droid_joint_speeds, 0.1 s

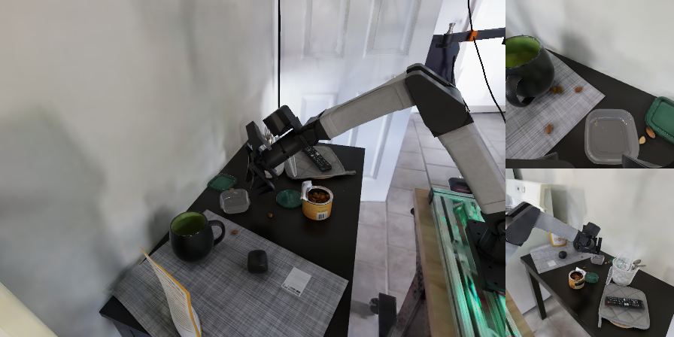R joints -4 129 95 -6 -27 -23, 581 19 94, 72 40 -56, 51 -86 3, 74. Camera 312 565 555, 36 -76 -55, -92 -40 -5

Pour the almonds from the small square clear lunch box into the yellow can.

[-0.04, -0.09, -0.14, 0.03, -0.03, -0.03, 0.00]
